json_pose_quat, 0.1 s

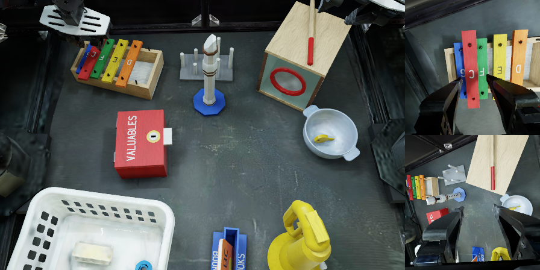R 148 -211 332, 43 24 -87, -19 -92 -35, 45. L 292 282 100, 25 -7 -97, -25 -97 1, 38. Camera -296 21 770, 45 -1 -89, -2 -100 -1
{"right": {"position": [0.148, -0.211, 0.332], "rotation": [0.155, -0.958, 0.131, -0.203], "gripper": 0.045}, "left": {"position": [0.292, 0.282, 0.100], "rotation": [0.020, 0.984, -0.125, 0.127], "gripper": 0.038}}

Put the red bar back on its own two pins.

{"right": {"position": [0.148, -0.211, 0.331], "rotation": [0.155, -0.958, 0.130, -0.203]}, "left": {"position": [0.293, 0.285, 0.094], "rotation": [0.022, 0.984, -0.121, 0.128], "gripper": 0.039}}
